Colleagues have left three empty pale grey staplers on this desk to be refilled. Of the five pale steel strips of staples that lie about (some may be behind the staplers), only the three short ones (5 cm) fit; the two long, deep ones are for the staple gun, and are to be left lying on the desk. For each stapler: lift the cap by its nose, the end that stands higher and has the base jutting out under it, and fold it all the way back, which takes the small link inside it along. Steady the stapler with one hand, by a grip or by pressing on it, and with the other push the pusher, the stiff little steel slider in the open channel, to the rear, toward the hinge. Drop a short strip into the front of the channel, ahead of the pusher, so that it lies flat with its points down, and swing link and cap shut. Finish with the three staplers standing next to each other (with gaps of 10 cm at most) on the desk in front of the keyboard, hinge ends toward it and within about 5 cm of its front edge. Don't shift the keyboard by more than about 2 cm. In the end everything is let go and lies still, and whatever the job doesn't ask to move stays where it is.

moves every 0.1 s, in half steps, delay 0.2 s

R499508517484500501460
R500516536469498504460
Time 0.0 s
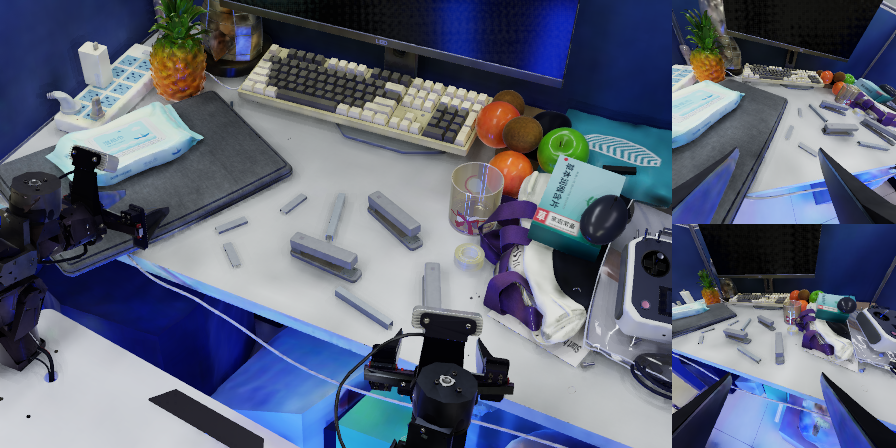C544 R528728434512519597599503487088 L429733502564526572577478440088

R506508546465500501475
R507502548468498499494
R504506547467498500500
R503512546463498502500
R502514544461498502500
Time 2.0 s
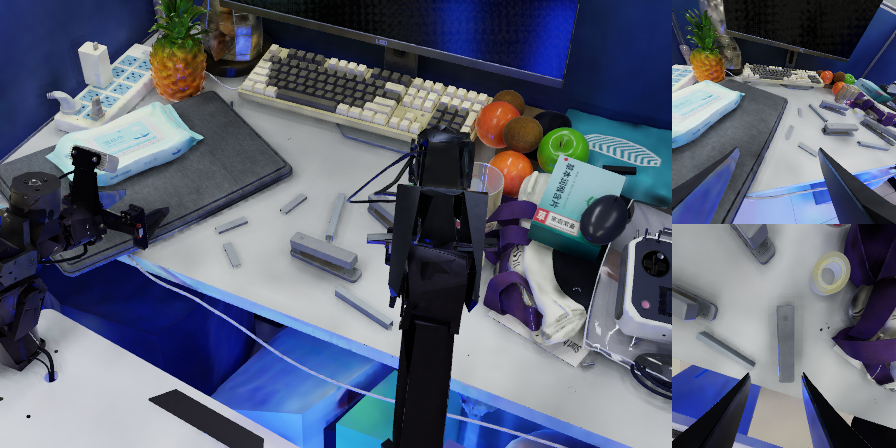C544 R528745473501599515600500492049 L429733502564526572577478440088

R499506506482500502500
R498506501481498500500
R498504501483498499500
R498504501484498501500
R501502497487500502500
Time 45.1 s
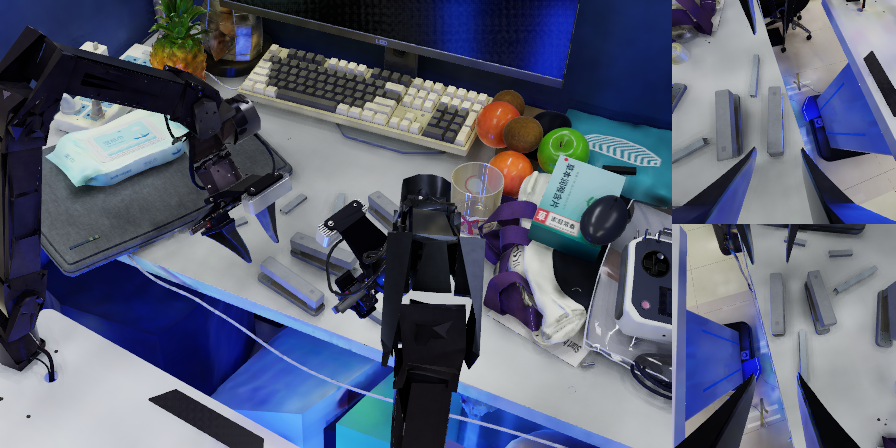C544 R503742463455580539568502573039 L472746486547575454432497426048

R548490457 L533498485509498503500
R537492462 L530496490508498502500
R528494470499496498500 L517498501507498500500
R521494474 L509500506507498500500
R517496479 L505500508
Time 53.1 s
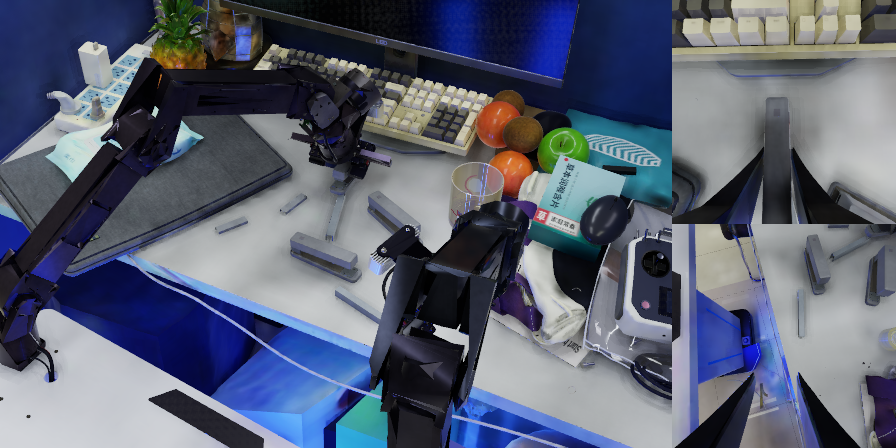C544 R518739449456582537566501575039 L504759548524587543590497456027

L488514515508494505490
L486514511504496507514
L485514510503496508509
L485514510504496507505
L486508511506496506500
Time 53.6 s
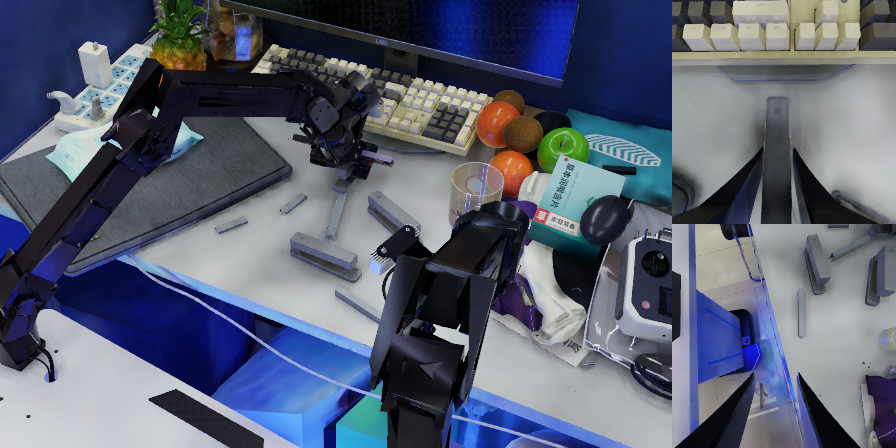C544 R518739449456582537566501575039 L504760549524586544590497457037

L490502511505496504500
L494500509
L496500505
L496500505
L498478504
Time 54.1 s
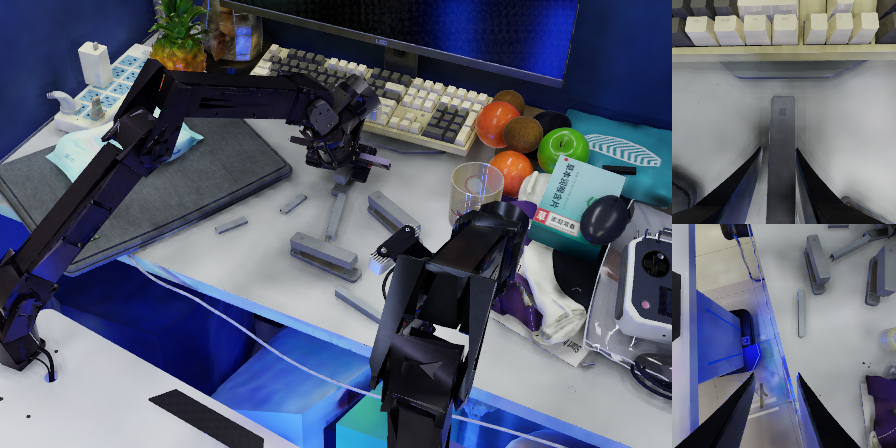C544 R518739449456582537566501575039 L503761550522586546591499458036

L497456502
L498438501
L501430497
L498430487498494501500
L495438474497488502500
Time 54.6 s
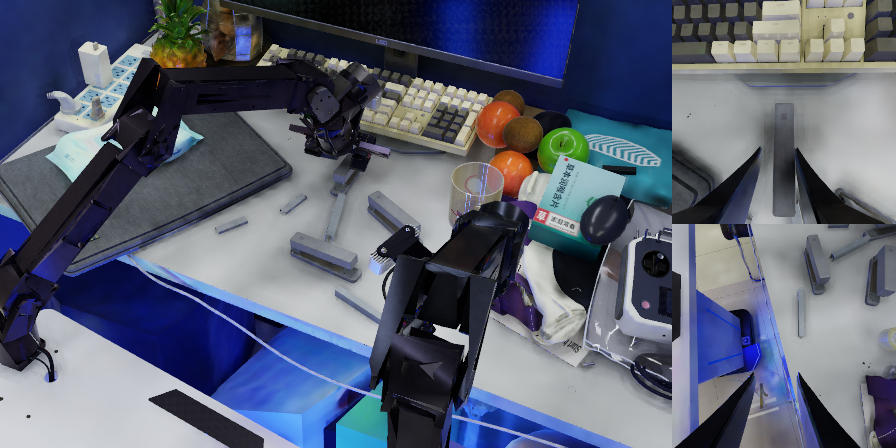C544 R518739449456582537566501575039 L503752551521586547591500459036

L491466456492476503500
L491490442489466502500
L487502437487458502500
L486506438487456502500
L483508437487456502513
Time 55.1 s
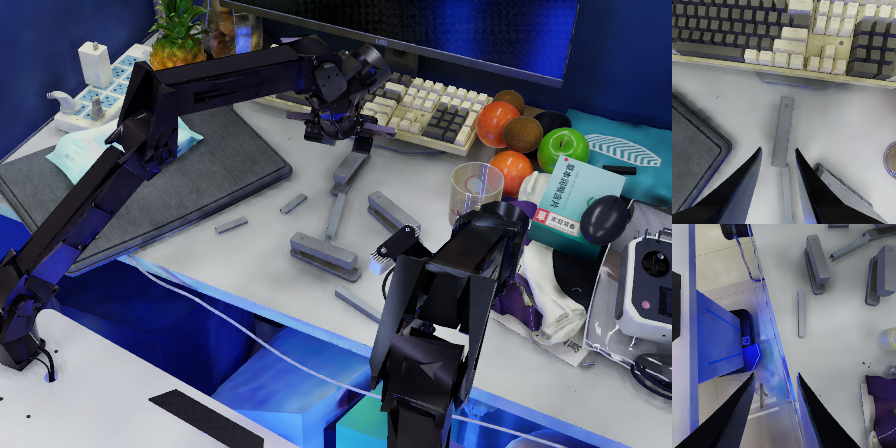C544 R518739449456582537566501575039 L501744543510588547598501478036

L483508437487456502513
L484506439488456496507
L481508438488456493500
L484504439488454493500
L489496438488454493500
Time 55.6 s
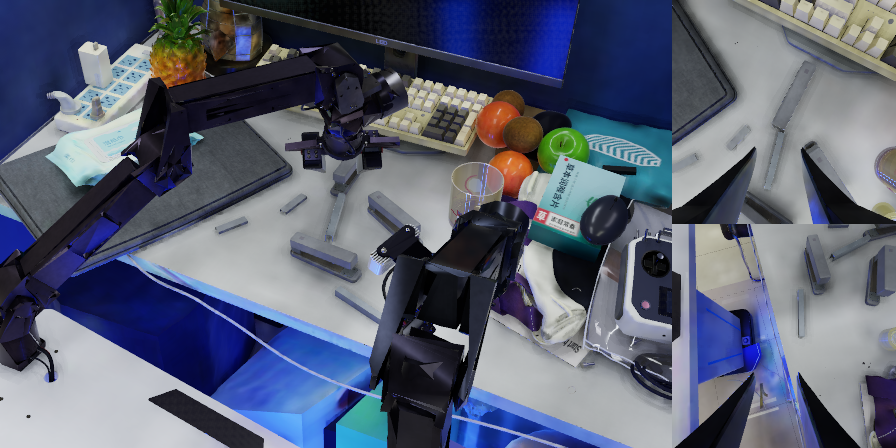C544 R518739449456582537566501575039 L498746530496592540599500512048

L486500435487456494500
L483510430483456496500
L484508432482456495500
L485506433484456494500
L485504433484456494500
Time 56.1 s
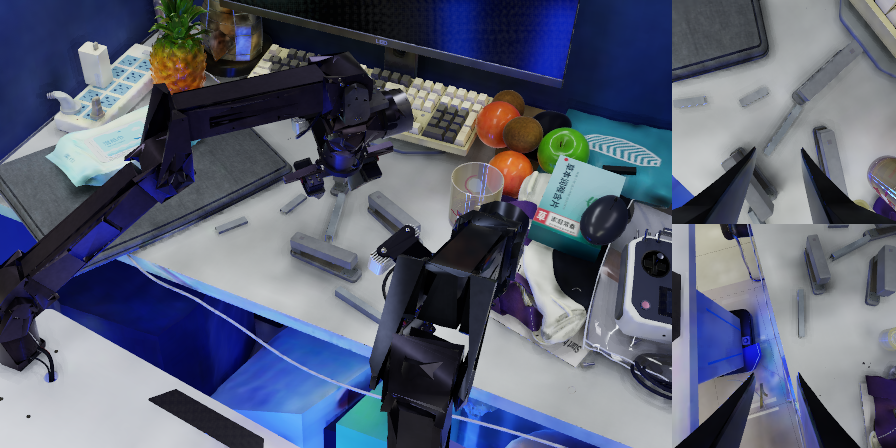C544 R518739449456582537566501575039 L495746517488595530589497545048

L487498432486456493500
L491496453491472494500
L492496458491474497500
L492496458489474498500
L488498455488474500500
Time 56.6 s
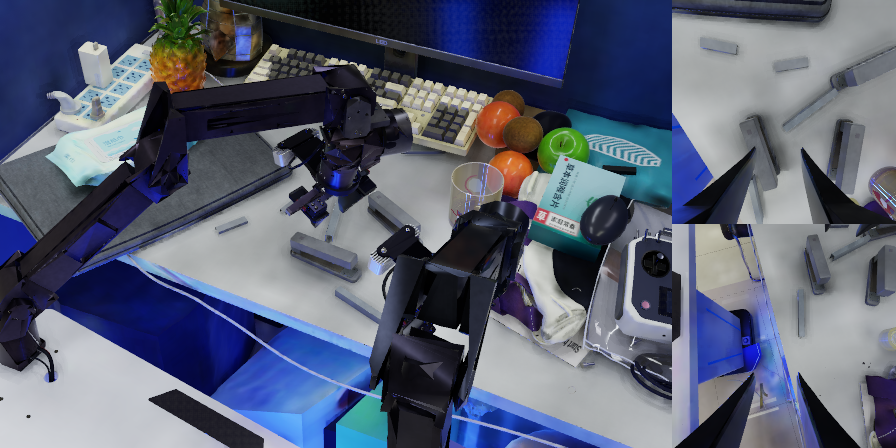C544 R518739449456582537566501575039 L493747507486597520573497568048

L492496465491484501500
L492496469493486500500
L490496470492486498500
L493496471493486497500
L496494472493486497500
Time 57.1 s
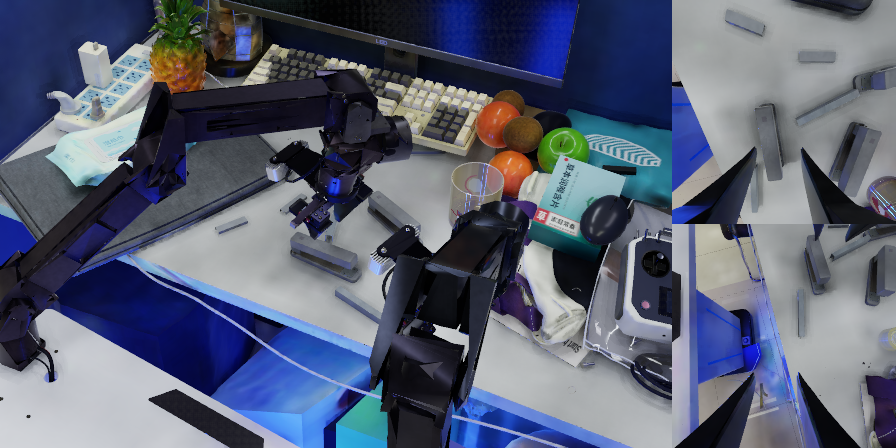C544 R518739449456582537566501575039 L492748501483598514562500579048

L496496472493488497500
L493496471493488497500
L495494474494490499500
L499494479496494498500
L497496485
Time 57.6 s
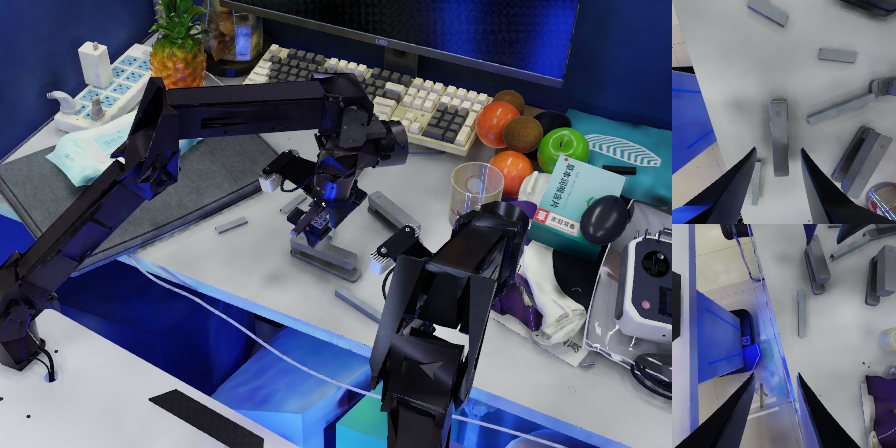C544 R518739449456582537566501575039 L491748498485598511554499584048

L497496488
L497494488
L497494488
L497494488
L496496491
